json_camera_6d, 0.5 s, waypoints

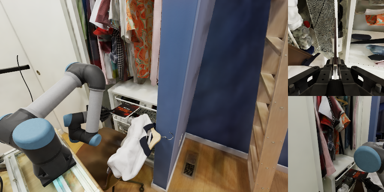R -235 117 1010, 83 -11 54, 13 -91 -39, 7. Camera 636, -1 -83 -56
{"arm": {"position": [-0.235, 0.117, 1.010], "rotation": [-0.540, -0.391, 0.745, 0.127, -0.913, -0.387], "gripper": 0.007}}

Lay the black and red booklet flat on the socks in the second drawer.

{"arm": {"position": [-0.258, 0.191, 1.124], "rotation": [-0.540, -0.362, 0.760, 0.170, -0.931, -0.323], "gripper": 0.000}}
